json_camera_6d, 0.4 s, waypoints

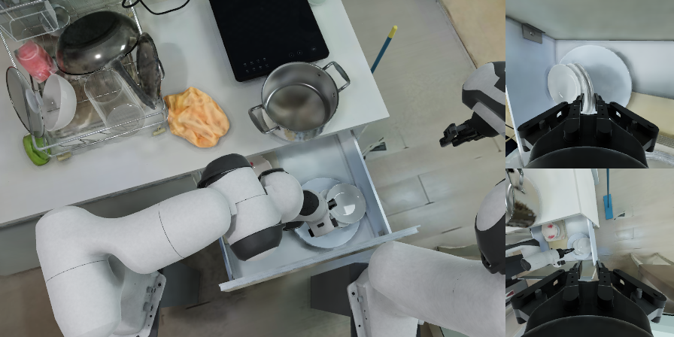R 500 -70 1038, -25 32 91, 96 -5 28, 30. L 232 148 1424, 28 17 95, -88 43 18, 22. Camera 1126, 0 -29 -96
{"right": {"position": [0.500, -0.070, 1.038], "rotation": [-0.136, -0.947, 0.291, 0.958, -0.051, 0.281], "gripper": 0.030}, "left": {"position": [0.232, 0.148, 1.424], "rotation": [0.376, 0.887, -0.270, -0.884, 0.430, 0.182], "gripper": 0.022}}

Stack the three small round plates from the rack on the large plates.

{"right": {"position": [0.500, -0.070, 1.038], "rotation": [-0.137, -0.947, 0.291, 0.958, -0.052, 0.282], "gripper": 0.030}, "left": {"position": [0.214, 0.168, 1.463], "rotation": [0.383, 0.883, -0.272, -0.878, 0.439, 0.187], "gripper": 0.030}}
